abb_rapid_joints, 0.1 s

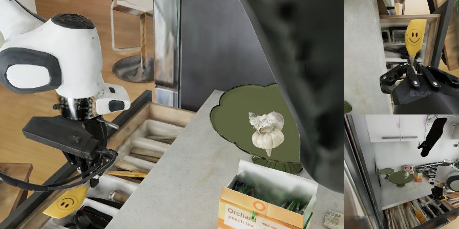R joints 9 -16 -4 -160 -1 145 -57, 370 39 3, -1 -1 -100, -89 45 1, 17. Camera 544 -652 585, -1 85 -52, 100 1 0
MoveAbsJ [9.3,-15.9,-3.6,-159.8,-0.7,144.8,-57.3], vmax, fine, tool0;
g_MoveTo 16.8;

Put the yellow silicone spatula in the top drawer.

MoveAbsJ [10.8,-8.7,-4.3,-162.1,1.4,155.8,-61.5], vmax, fine, tool0;
g_MoveTo 0.1;
